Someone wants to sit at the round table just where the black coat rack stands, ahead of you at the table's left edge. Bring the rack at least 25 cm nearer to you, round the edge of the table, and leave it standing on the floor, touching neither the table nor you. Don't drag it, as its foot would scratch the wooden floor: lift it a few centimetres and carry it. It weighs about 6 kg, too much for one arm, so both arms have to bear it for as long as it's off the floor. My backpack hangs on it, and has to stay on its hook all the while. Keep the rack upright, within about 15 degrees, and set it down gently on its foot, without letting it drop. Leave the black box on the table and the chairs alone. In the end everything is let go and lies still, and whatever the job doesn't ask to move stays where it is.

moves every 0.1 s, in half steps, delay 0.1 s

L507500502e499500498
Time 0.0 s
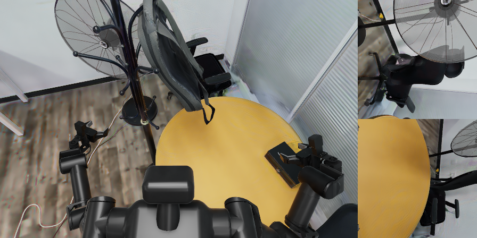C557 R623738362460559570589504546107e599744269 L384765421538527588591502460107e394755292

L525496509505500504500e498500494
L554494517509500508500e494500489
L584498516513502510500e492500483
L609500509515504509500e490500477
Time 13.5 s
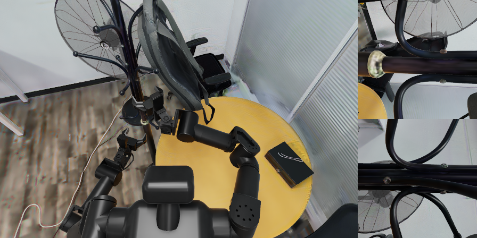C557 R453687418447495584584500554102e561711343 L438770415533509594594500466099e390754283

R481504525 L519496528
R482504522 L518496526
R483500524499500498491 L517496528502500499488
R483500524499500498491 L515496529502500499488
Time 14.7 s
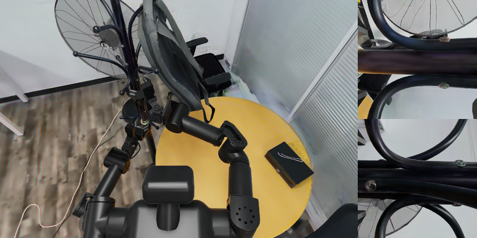C557 R444688431446496584584500554083e549706347 L445769430533509594594501467073e399756296

R489492516500500500491 L510488520502500499487
R491490515500500500493e488478504 L509488518500500500491
R493488511501500502491e492474503 L507484515500500500487
R495484509502500499493 L506480511500500500488
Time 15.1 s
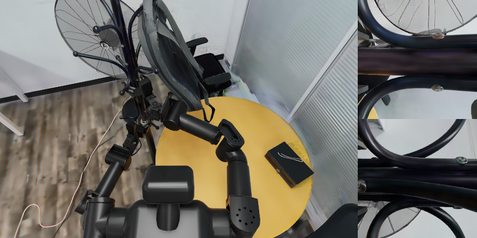C557 R442686434446495584584500554070e547703347 L446767433533509594594500467054e400756299

R494484505502500499491 L505476506500500500485
R497482502502500499494 L502472503502500499491
R500480500500500500494 L500472503502500499491
R501476502 L497472502500500500494
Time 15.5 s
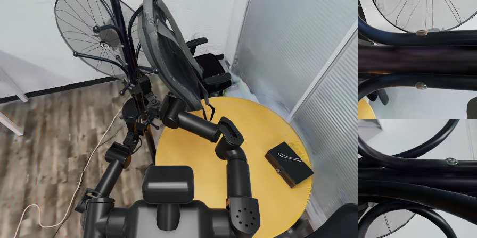C557 R441683435446495584584500554063e546700348 L447764434533509594594500467042e400755300

R500480500 L498472504503500500493
R499484498 L499470506506500498500
R498482497502498503494e504482502 L502470506506500498495
R498480497502498503494e504480502 L504472505506502498500
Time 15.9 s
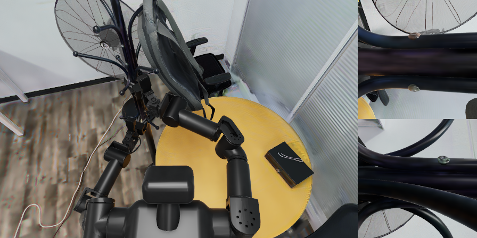C557 R441682435446496584584500554061e546698348 L446762434532510594595500467035e399755300

R499480496504500502492 L505474504506502498495
R496480495504500502494 L505478504
R496482495504498502494 L505480504
R496482495504498502494 L507480502
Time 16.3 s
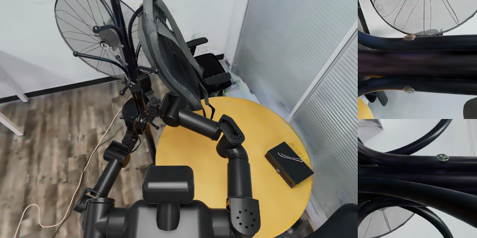C557 R442682435447496585585500553059e547697348 L446761434533509594594500467032e399755301

R496482495504498502504 L507480502
R496482495 L505482504
R496482495 L505482504
R496482495 L505482504
R496484495 L505482504
R496484495 L505482504
R498484497 L504480502
R498482497 L501478502
R499482498 L501478502
R499484498 L500478500
R500484500501500502500 L500478500504500499500
R500484500e501482502 L501476502
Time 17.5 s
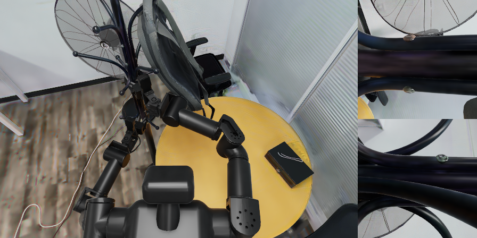C557 R441682435446496584584499554059e547696348 L446761434533509594594500467032e398755300

R500484500e501482502 L501478502
R500484500 L501478502
R502484499 L501478502
R503484500 L501478502
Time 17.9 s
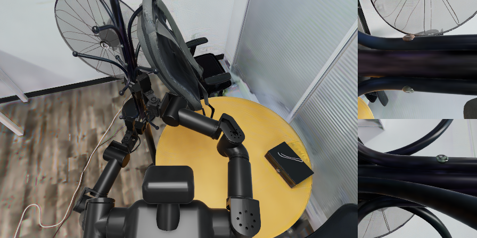C557 R441682435446497584584498554059e547695348 L446761434533509594594500467032e398755300

R503484500 L501480502
R503484500 L501480502
R503484500 L501480502
R501486502 L501480502
R501486502 L501480502
R503486500 L501480502
R502484499501500502490 L502476503504500499468
R502484499 L502472503506500498468
R499482498 L501470504507500499469
R499482498 L502468506507500499490
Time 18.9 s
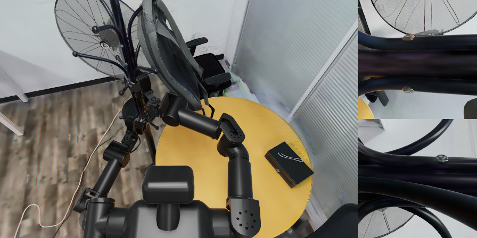C557 R441682435446497584584498554059e547694348 L446761434532510594595500467032e398755300

R499480498 L502466506509500498490
R499480498 L502464506509500498490
R499480498 L501462507509500498490
R498478497 L501462507509500498490
R498478497e501482502 L501460507509500498490
R498478497e503482500 L502460509509500498490
R499478496 L502460509509500498490
R499478496 L502460509509500498490
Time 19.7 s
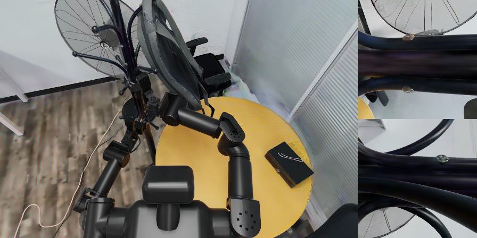C557 R441682435446498584584498554059e547693348 L446761434533510594595500467032e398755300

R498474497 L502456509509500498490
R498472497 L502454509509500498490
R498470497504498505490 L502452509509500498490
R498468497505498504490 L501450507509500498490
R496462495505498504490 L501444507510500497490
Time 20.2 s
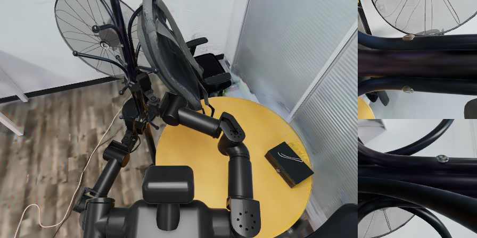C557 R441682435446498584584498554059e547692348 L446761434532511594595500467032e398754301

R498458494505500504490 L502440509510500497490
R498454494505500504490 L502436509512500499490
R496448495505498504490e500470500 L500430510512500499490
R495442494506498505490e499468498 L499424511513500497490
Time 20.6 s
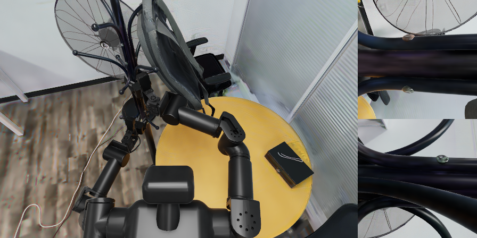C557 R442681435447499585585498553059e547691348 L446760433533512594594499467032e398754301

R495438494506498505490 L497420512513500497490
R497436492508498507490 L496418511514498499490
R497434492508498507490 L496416511514498499490
R495438494506498505490 L496420511513500497490
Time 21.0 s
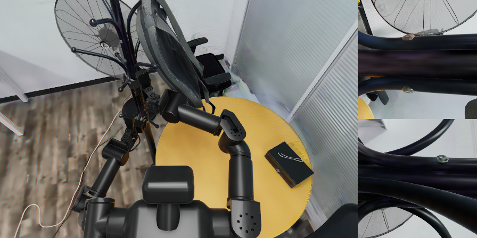C557 R442677435446499584584498554059e547687348 L446756433532511594595500467032e397753301

R496442495505500506490 L499422511512500499490
R498454494505500506490 L500436510512500499490
R498466494505498506490 L501448507513500497490
R497472492505498504490 L499454508513500497490
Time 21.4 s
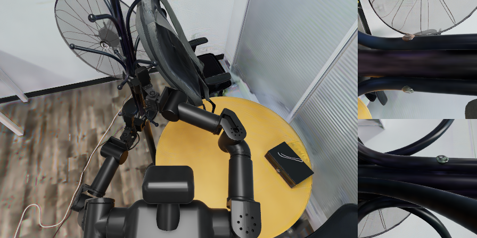C557 R442674436447498585585498553059e547686348 L446753434533511594594500467032e396753302

R497472492505498504490 L499452508513500497490
R498470494504498505490 L501452507512500499490
R498470494504498505490 L501452507510500497490
R498470494504498505490 L501452507510500497490
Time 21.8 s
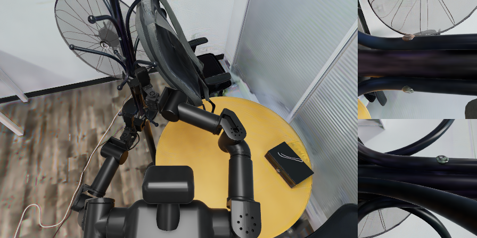C557 R441674435446498584584497554059e547686348 L446753434532511594595500467032e396753301

R498470494504498505490 L501452507510500497490
R498470494504498505490 L501452507510500497490
R498470494504498505490 L501452507510500497490
R498470494504498505490 L501450507510500497490
R495470491504498505490 L500450503510500497490
R495470486504498505490 L497450500510498497490
R491468479504496505490 L494450492510496497490
R488468474505494506490 L490448487512496499490
R485466468505492506490 L488448484512494499490
R486466465505492506490 L485448481512494499490
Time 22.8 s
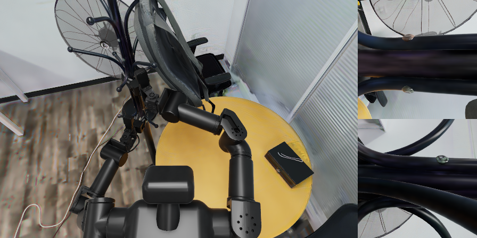C557 R440674431444498583583497556059e548686348 L444753430529511595596500471032e395753298

R487468467505492506490 L486448483512494499490
R487468467504492505490 L488448481512494499490
R489470466502492506490 L488448479510494497490
R487470464502492506490 L489448476510494497490
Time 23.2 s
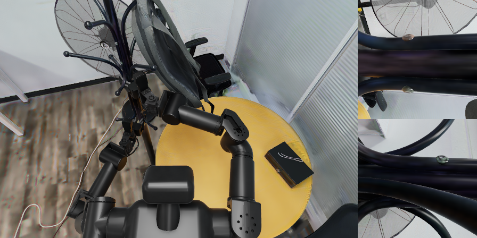C557 R438673426441498580580497559059e549686348 L442753425526511596597500474032e393754294

R487470464504492505490e509484498 L490450477510494497490
R487470464504492505490e509484498 L490448477510494497490
R488468461504492505490 L490446477513494497490
R488468461505492506490 L488446479513494497490
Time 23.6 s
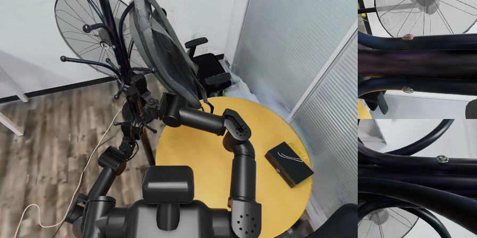C557 R436674421438499578578498562059e551685348 L441753419522512597598500478032e392754289

R488468461505492506490 L486446478513494497490
R488468461505492506490 L486444478512494499490
R491470462502492506490 L488446479512492499490
R492470463502492506490 L490448477512492499490
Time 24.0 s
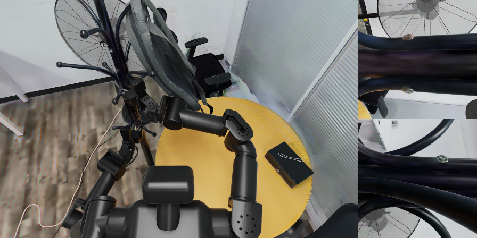C557 R435673415434498575575498566059e553685348 L439752414518512598598500482032e391754283

R491472462504492505490 L492450476513492497490
R491474462504492505490 L492450476513494497490
R492472461502492506490 L490450477512494499490
R494472469502492506490 L491450485512494499490
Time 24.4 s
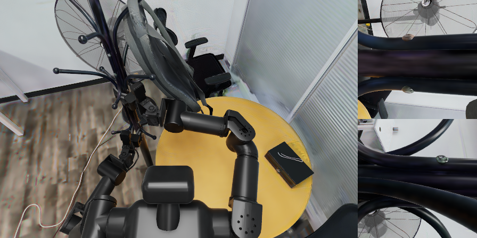C557 R434673409431498573573498569059e555685347 L439752408514512598599499486032e390755279

R495472471502492506490 L492452483512494499490
R494474466502492506490 L492452481512494499490
R495474461502492506490 L492452476512494499490
R495474461502492506490e510488497 L493454475512494499490
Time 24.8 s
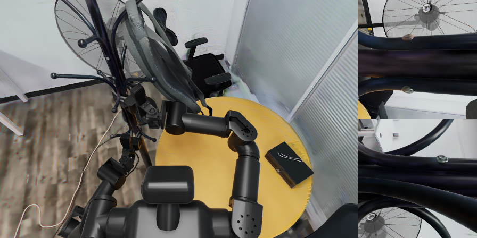C557 R433673404429498570570498571059e556685347 L438752403510512599599500490032e390754274

R496476462502490506490e510488497 L494456476512492499490
R497476470504492505490 L495456484512494499490
R497474470504492505490 L495454484512494499490
R497474464504492505490 L497454480513494497490
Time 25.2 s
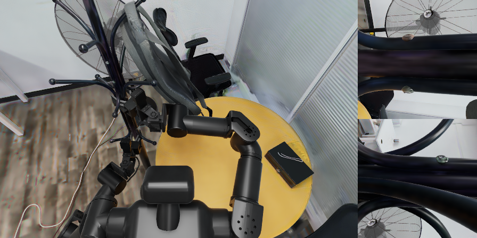C557 R433673399426498567567498574059e558684347 L438752398506513599600500494032e390754270

R498474461504492505490 L496456475513492497490
R499476463502492506490 L498456474512494499490
R500476464502492506490 L500456474510494497490
R500476474502494506490 L499458483510496497490
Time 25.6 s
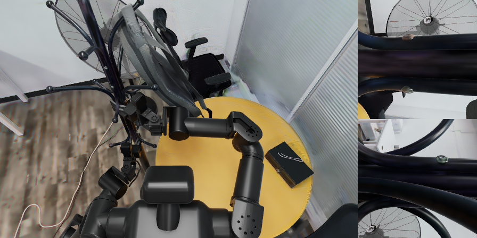C557 R432673393423498563564498577059e560683346 L437752392502512599600500498032e390754265

R502476473501494504490 L501458482510494497490
R503476468502492506490 L501456479512494499490
R502476463502492506490 L502456476512492499490
R503476465502492506490 L500458474512492499490
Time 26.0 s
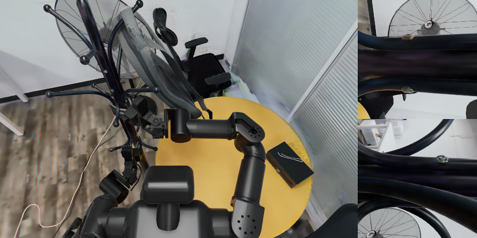C557 R433673388421498561561498579059e562683346 L438752387498513599600500502032e391753261

R503478465502492506490 L500458477512494499490
R504480466501492504490 L500460477512494499490
R505480468501492504490 L502462476512494499490
R506480465501492504490 L503462475510492497490
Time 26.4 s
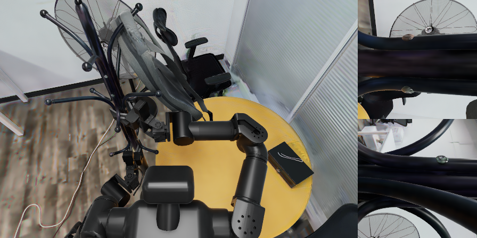C557 R434673382418498557557498582059e565684345 L438752382494512599600500506032e392753257

R506480465501492504490 L503462475510492497490
R505480474501494507490 L502460483510494497490
R505482474501494507490 L502462483512494499490
R507482469502492506490 L501464482512494499490
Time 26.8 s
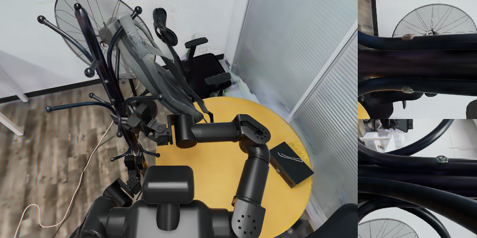C557 R435673377416498554554498584059e567684345 L440753377490513599600500510032e393753254

R507480469502492506490 L500462480512492499490
R506480472501492507490 L499462483512494499490
R506482478499494506490 L500462487512494499490
R507482479499494506490 L501464489512494499490
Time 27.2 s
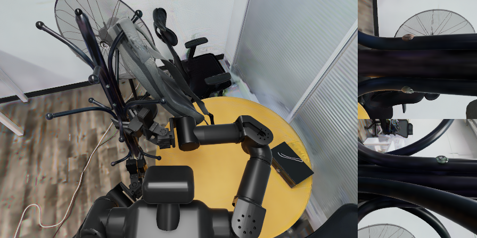C557 R436674372414498551551498586059e569684344 L440753372486512598599500514032e394752251

R507482479499496506490 L501464489510496497490
R505482481501496507490 L500464490510496497490
R505482484501496507490 L498466491510496500490
R505484484502494506490 L499466493510494500490
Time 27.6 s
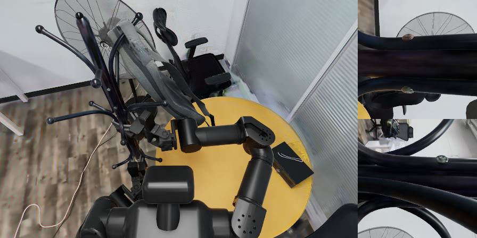C557 R437675369413498549549498587059e571685344 L441754369485513598599500516032e395752249

R505482484502496506490 L498464494512494499490
R503482488501498504490 L499464498512496499490
R501482489 L497464500512498499490
R503484490501496504490 L496466498510498500490
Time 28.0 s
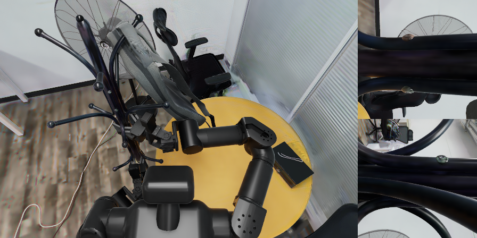C557 R437675367412498548548498588059e572685343 L442754368483512598599500517032e396752248

R504486489501496504490 L496468498510496500490
R504486489501496504490 L498468497510496500490
R504486489501498504490 L498470497510496500490
R504488489501498504490 L498470497510496500490
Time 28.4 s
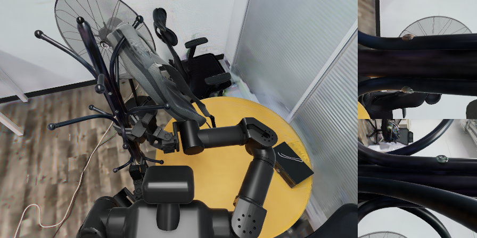C557 R438675366411498546546498589059e573685343 L443754366482512598598500518032e396752247

R504488489499498506490 L496470498510496500490
R503488490499498506490 L496472498510496500490
R503488490499496506490 L496472498510496500490
R504488489501496504490 L496470498510496500490
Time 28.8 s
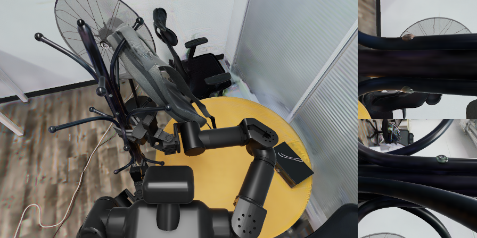C557 R438676364411498545545498589059e574686343 L443755365481512597598500519032e397752246

R504488492502498506490 L494470499510496500490
R502486493502498506490 L494470502510496500490
R500486497 L494468505510498500490e495502509
R502486499 L494468505509498498490e493500511
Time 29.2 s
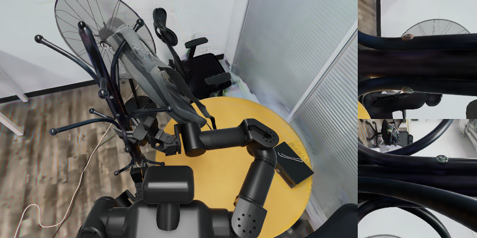C557 R439676363411497545545498589059e574686342 L443755364480512597598500520032e397752246

R502486499 L495468506509498498490
R502486499 L495468506509498498490
R502486499 L495468506509498498490
R502486499 L495468506510498500490
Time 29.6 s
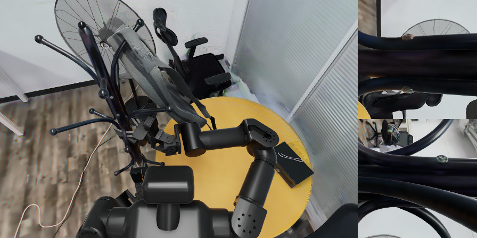C557 R439676363411497545545498589059e574687342 L443755364480512597598500520032e396751246

R502486499 L495468506510498500490
R502488499 L495472506509498498490
R500492497 L495474506509498498490
R502498496 L494480505510498500490
R501500494 L494484505510498500490
R502502496 L494484505509498498490
R500502497 L494484505509498498490
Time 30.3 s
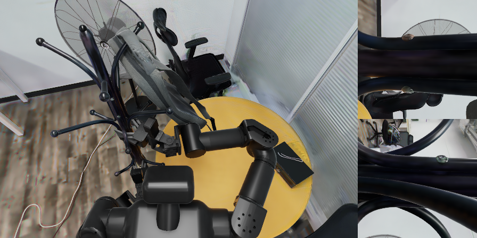C557 R439678363411497545545498589059e574688342 L443758364480512597598500520032e396751246

R500504497 L494486505509498498490
R500504497 L494486505509498498490
R502502499 L495486504509498498490
R502500499 L495486504509498498490
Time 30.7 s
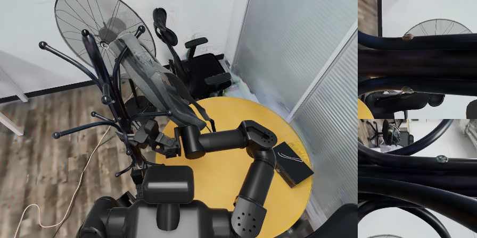C557 R439682363411497545545498589059e574690342 L443761363480512597598500520032e396751246

R503496500500500503490 L495484504507498499490
R503494500 L497482502507498499490
R504498502 L497486502507498499490
R502500503 L497490502507498499490
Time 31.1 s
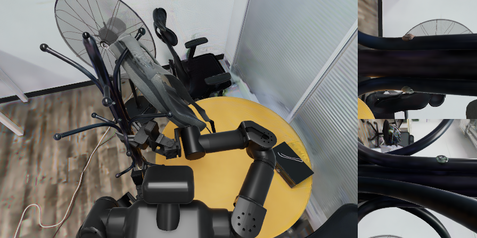C557 R439682362410497544544498590059e574690342 L443762363480512597598500521032e396751246

R504504505 L497494502
R504506505 L497498502503500500490
R503508508 L498500501
R503510508 L497504500
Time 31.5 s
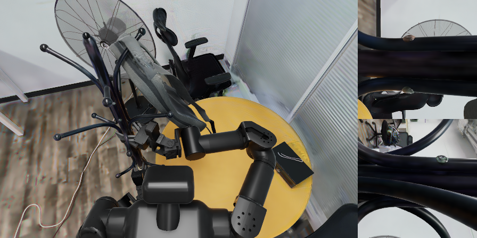C557 R439682362410496544544498590059e575691342 L443762363480510597598499520032e396751246

R503514508499500498490 L497508500
R503516508 L497510500
R503518508 L498514497497498502490
R503522508 L498518497
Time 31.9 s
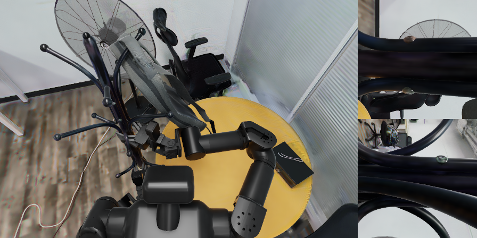C557 R439682362410495543544498590059e575691342 L443762363480509598598498520033e397751246

R503524510 L498520497
R503526510 L498522497
R503528510496502495490 L499526496494500502490
R503530510496502495490 L499528496492500503490
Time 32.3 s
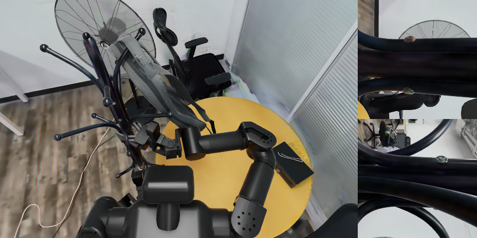C557 R439682362410494543543498590059e575692342 L443762363479508597598498521033e397751246

R503530510496502495490 L499528496492500503490
R503530510495502494490 L499526496492500503490
R503530510495502494490 L499526496492500503490
R503528510495502494490 L499526496492500503490
R503528510496502495490 L498526494492500503490
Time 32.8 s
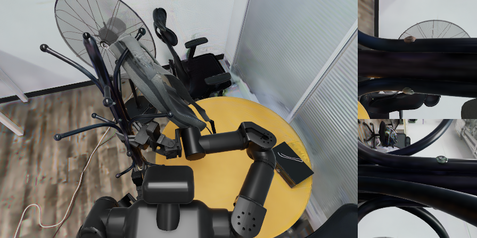C557 R439682362410494543543498590059e575692342 L443762363479508598598498521033e397752246

R503526508496502495490 L498526494494500502490
R503526508496502495490 L498526494494500502490
R502526509498502494490 L498528494492500503490
R502526509497502492490 L498526494492500503490
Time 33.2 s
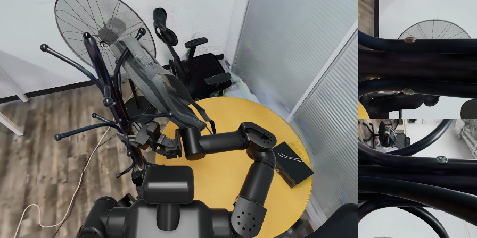C557 R439682362410494543543498590059e575693342 L444762363480508598598498521033e397752246

R501526504496502498514 L499522496496500505514
R498524501494500502500 L502516496502500506500
R500526500 L502524496
R500524500497500500494 L505526496497500502496
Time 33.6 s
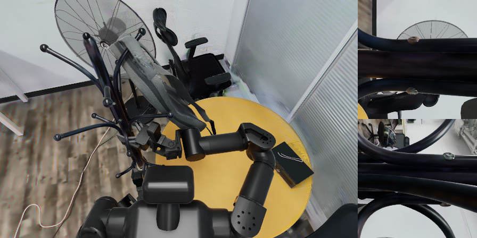C557 R439684362410493543543500590071e575694342 L444763363479506598598498521040e397752246

R505528496498500497493 L503530490495500504504
R511528494498500497495 L503532485
R519526495 L504532476495500504513
R526524495 L505530468494500502509
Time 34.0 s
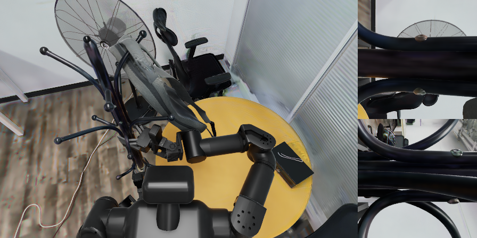C557 R442687360410493542542500591065e578696341 L444765361479505598598499521048e397751244

R528520493 L506528465494500502506
R527516492498502497515 L506526465495500504518
R525514493498500497515 L507522467495500504517
R522512493499500498511 L505522468494500502511
